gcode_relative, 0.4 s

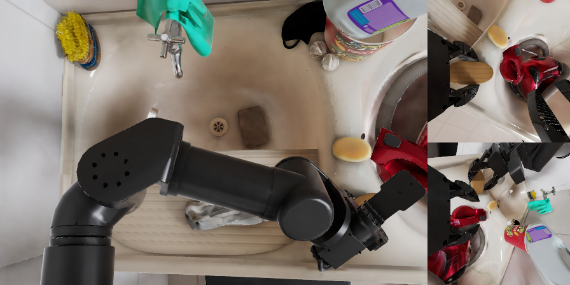R 320 -311 121, 42 62 -66, 77 -63 -10, 67. L 234 -171 32, 6 -30 -95, -76 -63 16, 67. Camera 299 -1 850, 10 17 -98, 2 -99 -16

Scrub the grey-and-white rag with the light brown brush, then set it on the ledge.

T1 G91 G1 X0.0 Y0.0 Z0.0 A0.0 B0.0 C0.0 S68.5
T2 G91 G1 X1.1 Y0.0 Z-0.2 A-0.1 B-0.1 C0.1 S93.2
